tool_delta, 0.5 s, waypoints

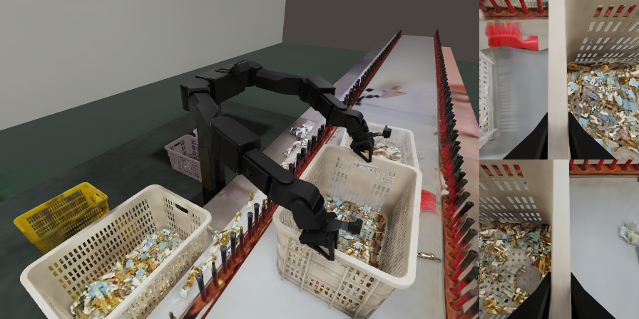R 231 543 371, 46 83 -30, -55 1 -84, 18. L 511 539 793, 46 83 -31, -56 -1 -83, 18. Base. Camera 980, 0 56 83, 100 0 0

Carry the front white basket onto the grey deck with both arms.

R500495503502501501533 L492498507502498501534 B500500500
